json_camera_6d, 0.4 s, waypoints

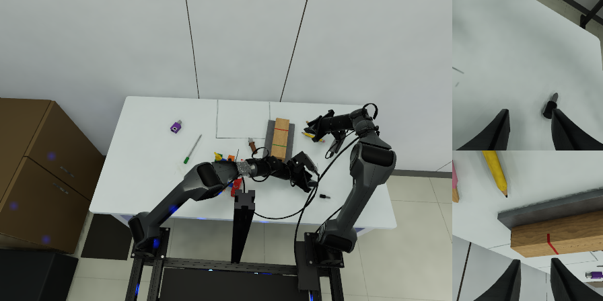R 348 -95 1096, -53 4 84, -55 74 -39, 25. L 332 115 1022, 84 30 45, 21 58 -78, 35. Camera 1016, -1 -49 -87
{"right": {"position": [0.348, -0.095, 1.096], "rotation": [0.640, 0.673, 0.371, -0.553, 0.738, -0.386], "gripper": 0.025}, "left": {"position": [0.332, 0.115, 1.022], "rotation": [0.499, -0.754, -0.427, 0.213, 0.584, -0.783], "gripper": 0.035}}

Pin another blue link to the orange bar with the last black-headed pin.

{"right": {"position": [0.348, -0.095, 1.096], "rotation": [0.641, 0.672, 0.371, -0.553, 0.739, -0.384], "gripper": 0.026}, "left": {"position": [0.345, 0.142, 1.025], "rotation": [0.519, -0.534, -0.667, -0.036, 0.766, -0.642], "gripper": 0.036}}
